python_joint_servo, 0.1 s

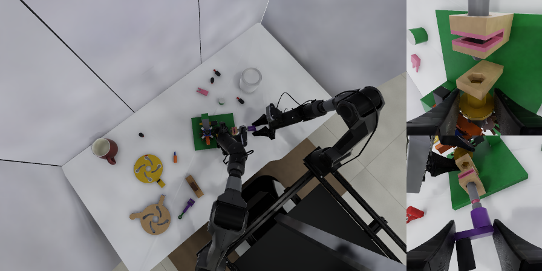R joints -8 109 -23 -79 -52 39, 268 -178 61, 37 73 -58, 65 -64 -40, 44. L joints -55 126 -79 56 31 18, 359 -42 48, 58 -11 -81, -71 43 -56, 39. Camera 240 140 1022, 15 -12 -98, -63 -78 0
right.servo_j([-0.131, 1.895, -0.406, -1.375, -0.914, 0.689])
right.gripper.move(0.044)
left.servo_j([-0.956, 2.195, -1.374, 0.980, 0.541, 0.321])
left.gripper.move(0.039)

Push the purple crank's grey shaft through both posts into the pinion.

right.servo_j([-0.102, 1.904, -0.419, -1.351, -0.914, 0.709])
right.gripper.move(0.038)
left.gripper.move(0.028)
